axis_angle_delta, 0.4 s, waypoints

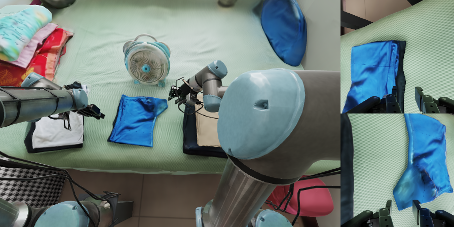R 539 -4 84, 6 56 -83, 9 82 56, 40. L 437 372 63, -6 -56 -83, 9 82 -56, 34. Camera 80 -8 799, 47 2 -88, 4 -100 0

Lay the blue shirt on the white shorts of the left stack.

right position: 0.1 2.9 -5.6; rotation: -0.05 0.21 0.98 0.5; gripper: 4.0
left position: -0.4 -3.6 -4.8; rotation: -0.04 0.20 0.98 0.5; gripper: 3.4
